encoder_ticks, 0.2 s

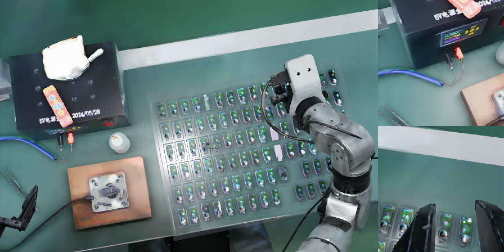R joints -36 -40 -19 -15 63 92 -12, 350 -210 120, 71 20 -67, 20 -98 -7, 21. L joints 24 80 79 -23 -70 82 -41, 228 278 225, 73 -34 -59, -38 -92 5, 82. Camera 142 -1 1101, 15 -3 -99, -17 -99 0
1638,1595,1830,1875,2761,3092,1908,21,2322,2954,2947,1784,1253,2977,1584,82

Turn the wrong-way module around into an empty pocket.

1653,1626,1840,1910,3026,3093,1589,20,2322,2954,2947,1784,1253,2977,1584,82
